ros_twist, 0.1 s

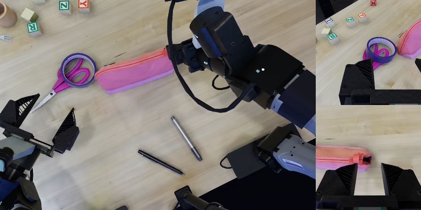R 324 -158 145, 60 9 -79, -3 -99 -13, 47. L 328 182 123, 65 -69 -31, -74 -67 -7, 87. Camera 149 -2 764, 11 -5 -99, -43 -90 0

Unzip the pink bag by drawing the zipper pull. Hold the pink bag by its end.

right_twist: {linear: {x: 0.039, y: 0.062, z: -0.012}, angular: {x: 0.11, y: 0.68, z: -0.05}}
right_gripper: {position: 0.035}
left_twist: {linear: {x: 0.046, y: -0.056, z: -0.044}, angular: {x: 0.14, y: 0.18, z: -0.66}}
left_gripper: {position: 0.081}
